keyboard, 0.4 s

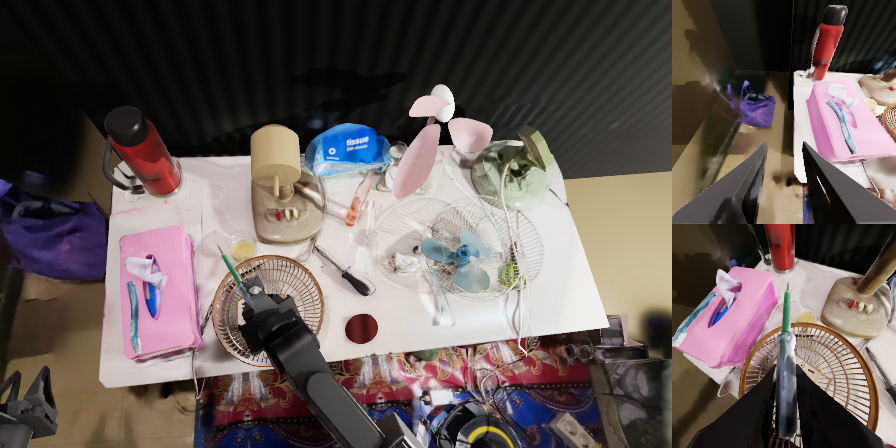R -92 819 153, -47 69 55, 81 10 57, 20. L -435 780 23, -15 47 87, 98 -1 18, 40. Camera 967, 7 93 36, 100 -8 0

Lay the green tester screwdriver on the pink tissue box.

R> a44 f2 q5 j1 x7
